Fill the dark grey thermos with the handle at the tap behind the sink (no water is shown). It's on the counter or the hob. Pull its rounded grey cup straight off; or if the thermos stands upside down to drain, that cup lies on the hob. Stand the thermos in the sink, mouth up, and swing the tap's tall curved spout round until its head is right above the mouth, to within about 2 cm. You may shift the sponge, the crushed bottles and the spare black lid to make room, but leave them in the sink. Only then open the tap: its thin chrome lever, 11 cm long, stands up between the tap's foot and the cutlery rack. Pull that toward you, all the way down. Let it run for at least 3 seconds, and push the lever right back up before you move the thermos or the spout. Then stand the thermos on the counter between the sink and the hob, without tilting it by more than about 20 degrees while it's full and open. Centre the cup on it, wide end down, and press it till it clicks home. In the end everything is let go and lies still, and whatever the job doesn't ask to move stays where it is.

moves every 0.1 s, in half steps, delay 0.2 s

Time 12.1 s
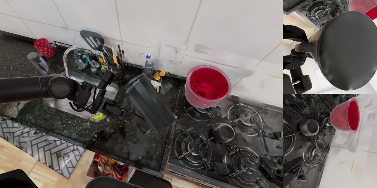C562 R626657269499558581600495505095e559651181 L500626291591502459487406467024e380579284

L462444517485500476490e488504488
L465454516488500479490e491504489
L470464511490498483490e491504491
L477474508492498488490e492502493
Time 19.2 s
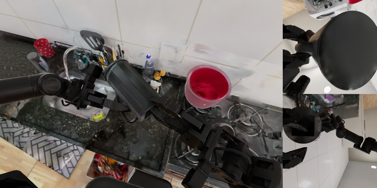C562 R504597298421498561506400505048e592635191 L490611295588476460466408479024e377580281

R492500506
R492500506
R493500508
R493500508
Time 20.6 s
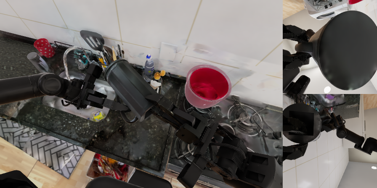C562 R502596300421498561506400505022e590636194 L490611295588476460466408479024e377580281

R500502500500500500479
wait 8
L500498500500500500531
L500498500500500500531
L500500500500500500528
R498492496 L500506500501500502512
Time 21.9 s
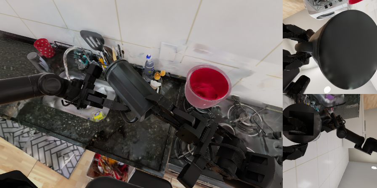C562 R502598300421499561505400505022e590636194 L490610295588475460465409480043e377580281

R498490496 L500508500
R499490498 L500508500
R500494500 L500506500
R500494500 L499504498
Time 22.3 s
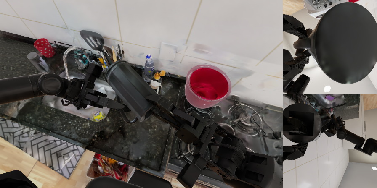C562 R502597300421499561505400505022e590636194 L490610295588476460465409479054e377580281

R500496500
hold
L489504500
L478508499
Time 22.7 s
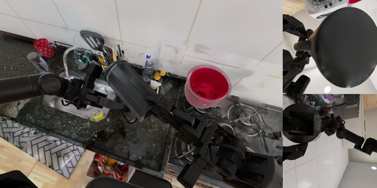C562 R502597300421499561505400505022e590636194 L490611295588476459466408479054e377580281

L470508502
L471508504
L471508504503498501500
L472510502
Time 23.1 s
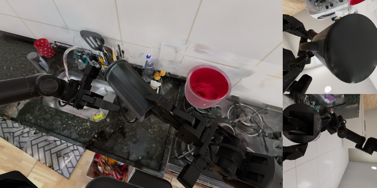C562 R502597300421499561506400505022e590636194 L485613295588476459466408479054e375581278

L472508502503498503500
L472510502503498503500
L473508503505496502500
L481506502
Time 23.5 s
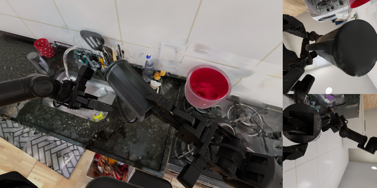C562 R502597300421499561506400505022e590636194 L479615295589479459468408477054e372582275

L485510500510496508500
L483518497518496516500
L487510499518496511500
L497508497522494514500
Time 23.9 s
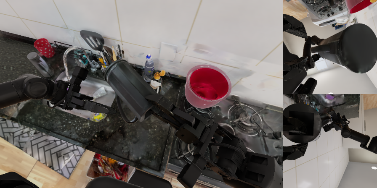C562 R502597300421499561506400505022e590636194 L475619295591489461476408470054e369583270

L501514493524492520500
L501510493527494521500
L501512493529494520500
L502510495529494520500
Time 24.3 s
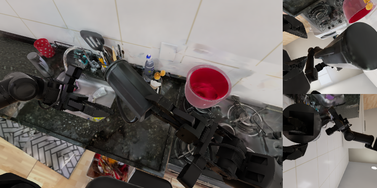C562 R502597300421499561506400505022e590636194 L475623294593505464488411456054e366585263

L503512492529492520500
L503512492529494520500
L502514490529494520500
L501514493530494522500
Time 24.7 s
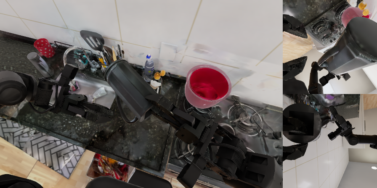C562 R502597300421499561506400505022e590636194 L475627293592527473505421439054e363587255

L503514492528494523500
L503512492530494522500
L502512490529494520500
L502514490526494519500
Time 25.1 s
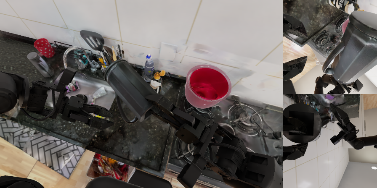C562 R502597300421499561506400505022e590636194 L475633292586549487523439424054e361590249

L502514490524494520500
L503506492517496512500
L503504492516498510500
L502510495517496514500
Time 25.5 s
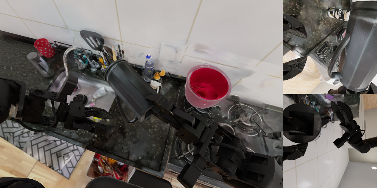C562 R502597300421499561506400505022e590636194 L475636291579561499534456417054e361591245

L503510492517498514500
L501504493510500508500
L501504493510500507500
L502508495511498510500
